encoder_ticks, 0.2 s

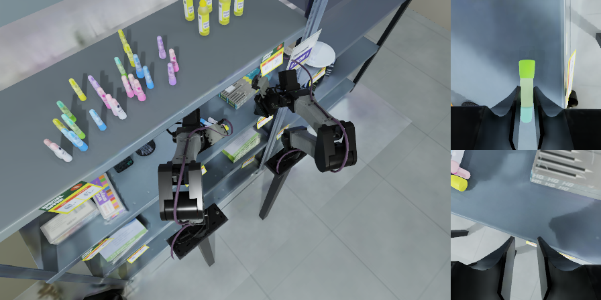R joints -26 44 20 -26 -35 -35, 217 -245 74, 73 29 -62, 37 -93 1, 26. L joints -37 79 44 -31 7 61, 238 63 59, 25 -35 -90, -95 11 -30, 15. Camera -228 296 967, 37 -31 -87, -64 -77 0
1753,2543,2280,1750,1647,1655,26,1627,2945,2552,1694,2131,2741,15

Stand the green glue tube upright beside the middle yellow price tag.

1753,2543,2280,1750,1647,1655,26,1582,2965,2574,1613,1984,2786,0
